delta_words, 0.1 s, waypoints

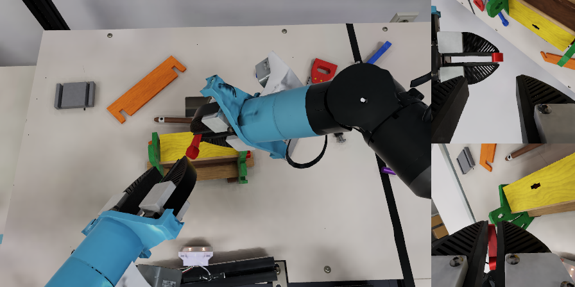R -19 433 179, -69 70 17, 64 70 -30, 9. L -63 395 103, 40 44 80, -74 67 0, 51. Camera 619, 0 94 34, 100 0 0

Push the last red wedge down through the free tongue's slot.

R left 3 up 5 tipleft 1 close 9 L right 0 tipaway 0 open 1
